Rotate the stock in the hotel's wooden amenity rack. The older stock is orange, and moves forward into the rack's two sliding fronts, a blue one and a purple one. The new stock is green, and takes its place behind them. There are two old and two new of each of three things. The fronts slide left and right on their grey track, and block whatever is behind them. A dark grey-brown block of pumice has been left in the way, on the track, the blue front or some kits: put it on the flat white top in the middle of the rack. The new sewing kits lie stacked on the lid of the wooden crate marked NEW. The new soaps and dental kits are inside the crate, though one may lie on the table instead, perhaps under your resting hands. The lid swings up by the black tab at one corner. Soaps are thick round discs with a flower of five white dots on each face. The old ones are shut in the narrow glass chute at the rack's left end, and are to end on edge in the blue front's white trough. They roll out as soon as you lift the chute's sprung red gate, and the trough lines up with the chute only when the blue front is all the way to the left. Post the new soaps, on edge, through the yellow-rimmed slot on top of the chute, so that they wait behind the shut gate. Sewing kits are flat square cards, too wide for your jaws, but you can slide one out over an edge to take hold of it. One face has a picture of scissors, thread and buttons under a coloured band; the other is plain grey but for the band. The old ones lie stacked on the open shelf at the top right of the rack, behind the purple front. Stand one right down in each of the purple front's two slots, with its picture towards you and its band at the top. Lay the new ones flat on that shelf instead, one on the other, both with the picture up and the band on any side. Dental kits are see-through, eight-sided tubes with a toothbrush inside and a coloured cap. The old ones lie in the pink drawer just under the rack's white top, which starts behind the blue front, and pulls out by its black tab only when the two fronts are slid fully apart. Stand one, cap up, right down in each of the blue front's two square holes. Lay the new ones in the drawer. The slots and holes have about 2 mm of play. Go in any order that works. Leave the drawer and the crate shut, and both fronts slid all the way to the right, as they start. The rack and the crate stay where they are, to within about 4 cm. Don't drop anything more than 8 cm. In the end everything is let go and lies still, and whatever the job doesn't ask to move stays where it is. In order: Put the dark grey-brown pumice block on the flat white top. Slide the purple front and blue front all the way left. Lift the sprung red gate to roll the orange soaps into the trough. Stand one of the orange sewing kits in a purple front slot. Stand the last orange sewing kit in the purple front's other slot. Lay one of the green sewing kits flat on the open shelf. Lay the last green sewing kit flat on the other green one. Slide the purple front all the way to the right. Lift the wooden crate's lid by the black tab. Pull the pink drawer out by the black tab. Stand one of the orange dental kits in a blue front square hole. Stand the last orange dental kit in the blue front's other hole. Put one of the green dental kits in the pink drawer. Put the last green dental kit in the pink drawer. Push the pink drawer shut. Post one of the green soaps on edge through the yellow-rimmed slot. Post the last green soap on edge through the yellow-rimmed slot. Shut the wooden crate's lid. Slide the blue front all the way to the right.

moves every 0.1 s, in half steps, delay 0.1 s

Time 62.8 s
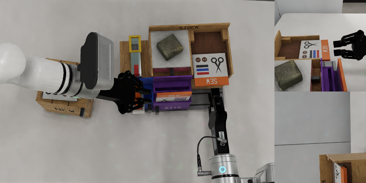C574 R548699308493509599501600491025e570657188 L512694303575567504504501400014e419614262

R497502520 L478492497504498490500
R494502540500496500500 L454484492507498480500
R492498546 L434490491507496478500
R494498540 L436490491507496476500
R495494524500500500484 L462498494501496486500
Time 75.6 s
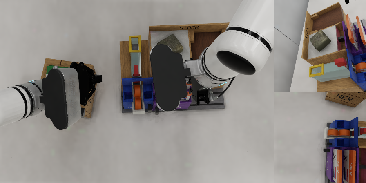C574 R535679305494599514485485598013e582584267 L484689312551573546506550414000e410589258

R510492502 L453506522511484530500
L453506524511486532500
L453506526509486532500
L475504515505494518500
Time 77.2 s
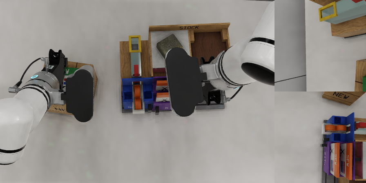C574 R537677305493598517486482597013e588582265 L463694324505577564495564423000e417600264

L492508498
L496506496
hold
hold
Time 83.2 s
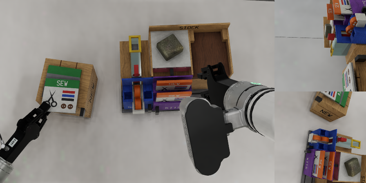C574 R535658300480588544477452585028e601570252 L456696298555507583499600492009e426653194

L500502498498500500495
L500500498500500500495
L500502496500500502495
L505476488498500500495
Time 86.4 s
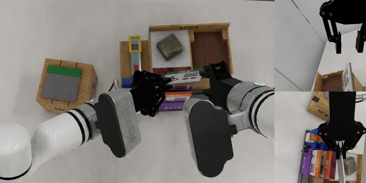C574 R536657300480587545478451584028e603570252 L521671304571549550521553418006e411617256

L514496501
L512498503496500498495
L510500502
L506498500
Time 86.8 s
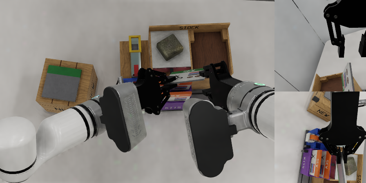C574 R536657300480587545478451584028e603570252 L524670305572550549522550416006e413616258

L502498498
hold
hold
R496514508
R493524514
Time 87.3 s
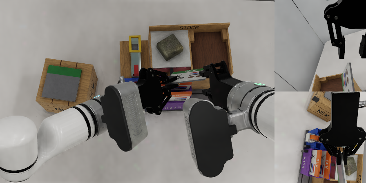C574 R536657300480587546478451584028e602571252 L524670305572550548522550416006e413615258

R493528514
R492522510
R494520508
R496516506
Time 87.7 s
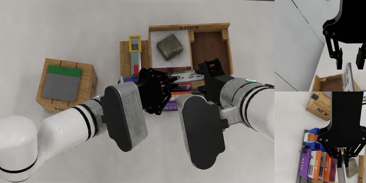C574 R534662303480587546478451584028e601574255 L524670305572550548522550416006e413615258

R498514506
R498512506
R498514506
R498514506
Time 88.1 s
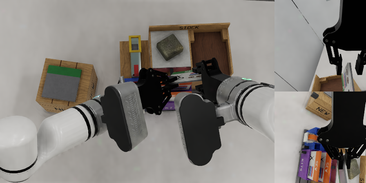C574 R534664304480587546477451584028e600576256 L524670305572550548522550416006e413615258

R498508504
R500502502500500500471
R500500500500500500471
R500500500500500500483
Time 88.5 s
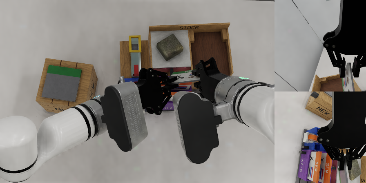C574 R533665305480587545478451584011e600577257 L524670305572550548522550416006e413615258

R500500502502500500495
R500500502502500500495
R500500502500500500495
hold
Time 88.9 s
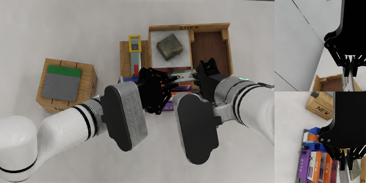C574 R533665305480587546477450584006e600577257 L524670305572550549522550416006e413615258

hold
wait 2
L502502498500502500514
L502502498500500500513
L500500500500500500511
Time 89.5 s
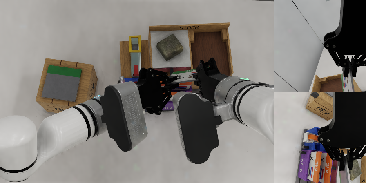C574 R534665305480587546478451584006e600577257 L524670305572550548522550416011e413615258

hold
hold
hold
hold
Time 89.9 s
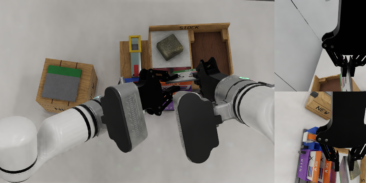C574 R534665305480587546478451584006e600577257 L524670304572550548522550416018e412615257

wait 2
R502496496502498502494 L479486487
R504492496 L461472474
R514502507516498505494 L455462474494504498500
R519514515531496511494 L457456484488508497500
R527528515537494512494 L474470495494506498500
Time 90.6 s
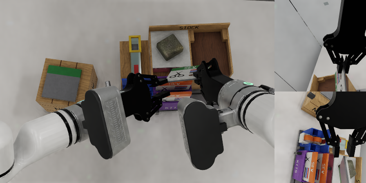C574 R534665306476582552478443579006e604580254 L518664300574550545521546414018e407608255

R525530517537494512494 L488490501
R525536513535494514494
R527538513535494516494
R533546511533492517494 L502502496
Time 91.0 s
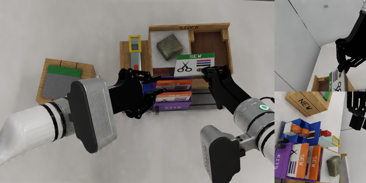C574 R539670310465561571481421559006e616601242 L515661300575550543520545413018e404601253

R536554508531492519494 L502502496
R538556506529492519494
R534558498523492515494
R526552495517492513495
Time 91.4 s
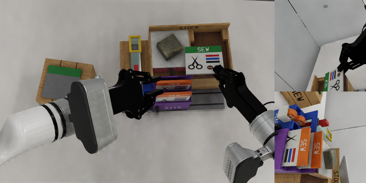C574 R547680314453536581489407535006e617629212 L516661300575550543519545413018e404601253

R518542495511494514495
R510532496509496514495
R502518500509496512494
R502514502506498510494
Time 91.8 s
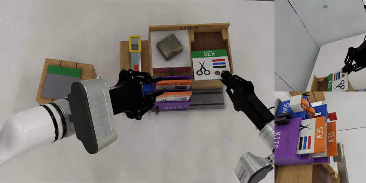C574 R551686314448527581492404527006e601647196 L516661300575550543519545413018e405601253

R504510502504498508494
R504508502504498506494
R504506504506498504494
R504506504504498506494
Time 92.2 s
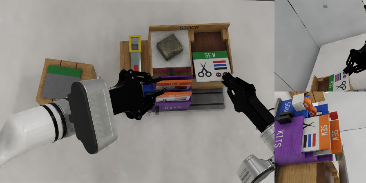C574 R552689314446522581495403524006e595651197 L516661300575550543519545413018e405601253

R504506504504498506494
R504502504
hold
hold
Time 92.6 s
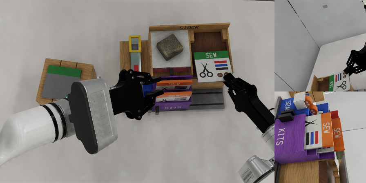C574 R553690315444519581498402522006e593653199 L516661300575550543519545413018e405601253

hold
hold
R500520506500502500494 L488510505505504516482
R500540510500506500494 L476522507509510530482
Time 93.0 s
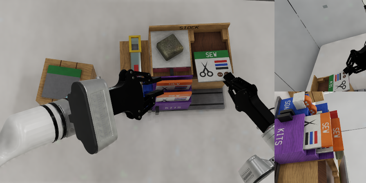C574 R553691315445519581498402521006e593653200 L515662299574552542518546413013e405599254

R496526508500504502514 L469518515514512535492
R494504504500500502507 L467518520512510535500
R500516498500500500521 L465516520509514532500
R502534494500500500514 L465516520507516530500
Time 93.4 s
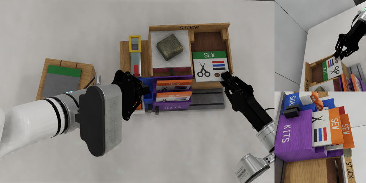C574 R553696316446519582498402521016e590654201 L509668300564566539497553415000e412585259

R499524474500500502510 L463512520503520530500
R498502456 L467508518501524528500
R490492460 L467504520497518522500
R479486479 L457518512491520526500
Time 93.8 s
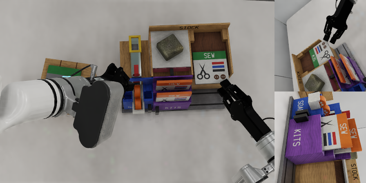C574 R553698311446518582499402520027e588655199 L502672303554577533472553420000e420572260

R468476495 L448522508489524531500
R462476504 L450528496485528533500e486548511
R475486521 L451532490483528533500e497548516
R494500536 L450534494487522531500
